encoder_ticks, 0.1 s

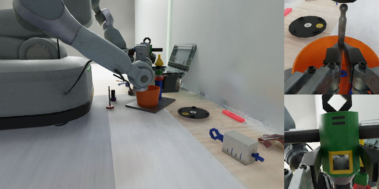R joints -72 65 10 75 34 38 -65, 332 -16 288, 33 93 19, 94 -33 0, 50. L joints 32 -44 63 -81 -36 -26 9, 333 -6 148, 30 -88 -38, -95 -32 -1, 8. Camera 107 -903 331, 21 94 -27, 98 -22 0
1228,2791,2162,2902,2438,2480,1307,50,2414,1550,2769,1121,1633,1753,2149,8

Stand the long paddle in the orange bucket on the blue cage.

1228,2791,2162,2901,2438,2480,1307,9,2425,1546,2759,1128,1640,1754,2152,0
